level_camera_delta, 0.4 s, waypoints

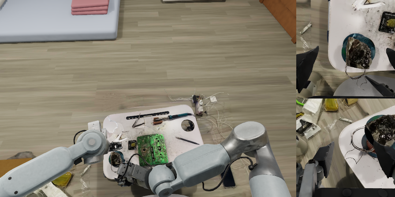R -149 864 135, -67 71 21, 30 0 95, 58. L -197 817 228, -4 98 20, 98 0 22, 92. Camera 1219, 0 84 55, 100 0 0

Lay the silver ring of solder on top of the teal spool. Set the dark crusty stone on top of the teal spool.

R512489498500501499534 L500500500500500500500
